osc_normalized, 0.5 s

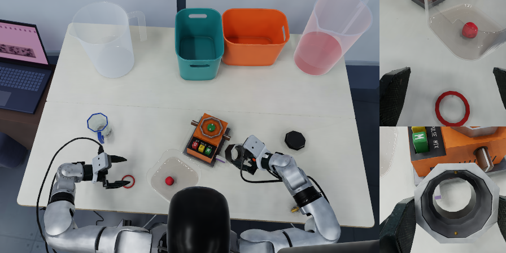R 294 -137 98, 39 66 -65, 85 -52 -2, 64. L 223 226 81, 22 -86 -46, -95 -29 11, 74. Camera -16 21 990, 41 1 -91, 5 -100 1

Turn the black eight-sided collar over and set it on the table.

[0.010, -0.130, -0.111, -0.272, 0.231, -0.125, -0.17, -0.146, 0.146, -0.198, 0.277, -0.025, -0.050, -0.81]
